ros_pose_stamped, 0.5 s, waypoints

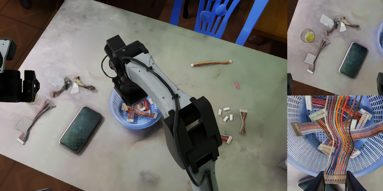R 337 20 98, -5 9 -99, -80 -60 -2, 26. L 268 273 318, 46 -1 -89, 0 -100 2, 98. Camera 0 -42 872, 42 2 -91, 4 -100 0
right_pose: {position: {x: 0.3370, y: 0.0205, z: 0.0976}, orientation: {x: -0.893, y: 0.447, z: 0.041, w: 0.031}}
right_gripper: {position: 0.0256}
left_pose: {position: {x: 0.2676, y: 0.2728, z: 0.3184}, orientation: {x: 0.971, y: 0.001, z: 0.238, w: 0.008}}
left_gripper: {position: 0.0982}

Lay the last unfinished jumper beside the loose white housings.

right_pose: {position: {x: 0.3359, y: -0.1716, z: 0.0825}, orientation: {x: -0.969, y: 0.242, z: 0.048, w: 0.003}}
right_gripper: {position: 0.0183}
left_pose: {position: {x: 0.2677, y: 0.2728, z: 0.3186}, orientation: {x: 0.971, y: 0.001, z: 0.239, w: 0.008}}
